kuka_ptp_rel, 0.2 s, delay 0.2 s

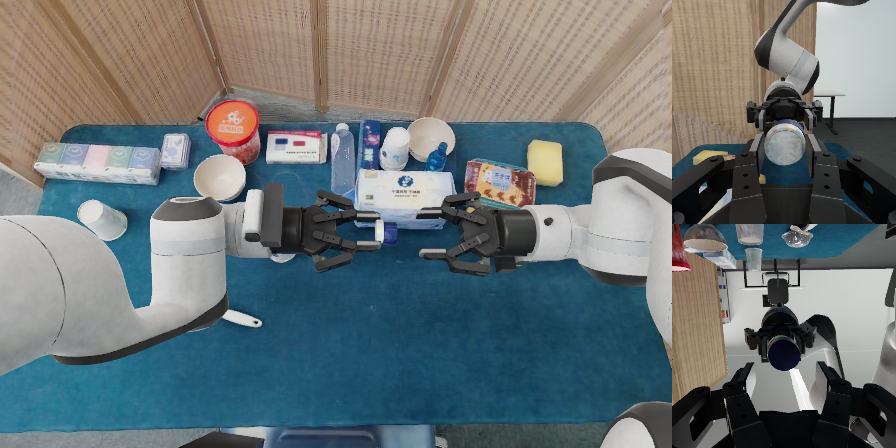R joints 9 22 -24 -124 77 71 -13, 477 -104 274, -13 99 -1, -99 -13 1, 55. L joints 28 13 -30 -140 -95 99 107, 469 -12 273, 11 -99 1, -99 -11 0, 36. Camera 249 16 858, 36 4 -93, 13 -99 1

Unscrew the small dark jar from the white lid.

R: GRIP(55.0)
L: GRIP(0.3)
